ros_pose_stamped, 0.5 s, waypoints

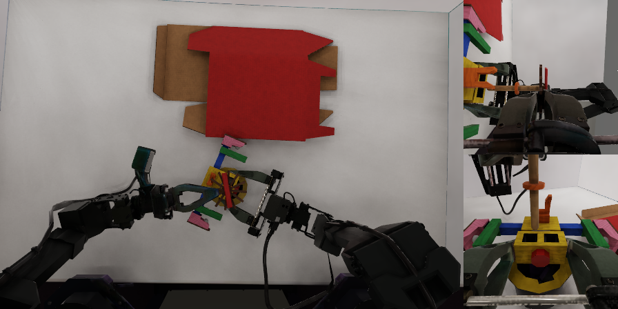R 275 -16 89, 38 90 -21, 92 -39 -1, 59. L 267 24 198, 17 -99 -1, 1 -1 100, 4. Camera 298 -4 854, 7 -1 -100, -1 -100 1
right_pose: {position: {x: 0.2748, y: -0.0157, z: 0.0887}, orientation: {x: -0.648, y: -0.428, z: -0.524, w: 0.350}}
right_gripper: {position: 0.0588}
left_pose: {position: {x: 0.2671, y: 0.0242, z: 0.1975}, orientation: {x: 0.707, y: 0.063, z: 0.056, w: 0.702}}
left_gripper: {position: 0.0036}

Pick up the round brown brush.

right_pose: {position: {x: 0.2719, y: -0.0137, z: 0.0886}, orientation: {x: -0.646, y: -0.431, z: -0.524, w: 0.350}}
right_gripper: {position: 0.0185}
left_pose: {position: {x: 0.2809, y: 0.0182, z: 0.1975}, orientation: {x: 0.705, y: 0.062, z: 0.057, w: 0.704}}
left_gripper: {position: 0.0000}
